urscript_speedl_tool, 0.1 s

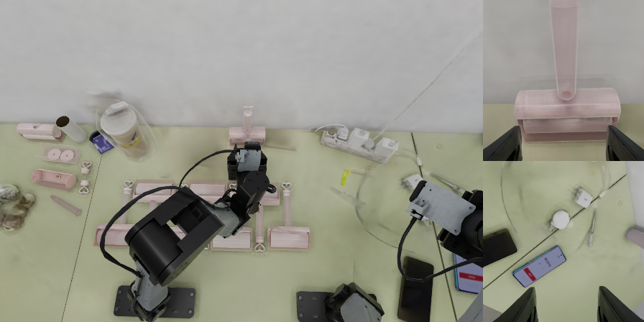R 386 497 99, 31 88 35, 44 -46 77, 43. L 15 723 348, -1 22 98, 100 2 0, 60. Camera 811, 0 92 39, 100 0 0

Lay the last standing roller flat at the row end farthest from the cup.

speedl(in_tool([0.000, 0.000, 0.000, 0.00, 0.00, 0.00]), a=5) # right
rq_move(141) # right
speedl(in_tool([0.001, 0.004, 0.003, 0.02, -0.01, 0.02]), a=5) # left
rq_move(99) # left
